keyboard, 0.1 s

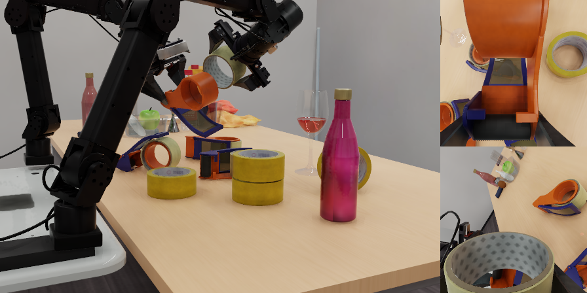R 11 31 1157, -47 39 79, 60 80 -3, 85. L -106 94 1166, 55 80 -22, -68 28 -68, 60. Camera 288, 0 18 98, 100 0 0

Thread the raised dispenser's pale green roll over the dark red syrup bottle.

R> d2 r1 w2 x41 L> s1 x41
